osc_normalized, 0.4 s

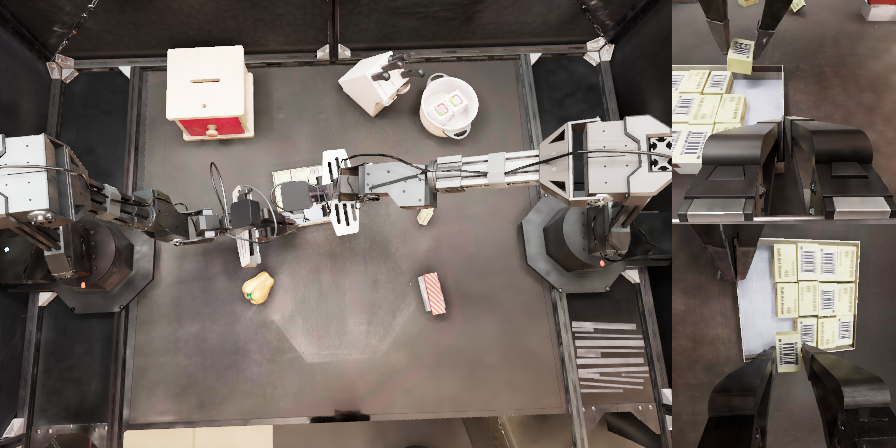R 97 29 52, 15 35 -92, 97 13 21, 19. L 53 95 27, 10 -90 -43, -99 -11 1, 1. Camera -146 15 917, 22 -1 -98, -4 -100 0

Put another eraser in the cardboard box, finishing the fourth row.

[0.002, -0.002, 0.001, 0.000, 0.000, 0.000, 0.83, 0.000, 0.000, 0.000, 0.000, 0.000, 0.000, 1.00]
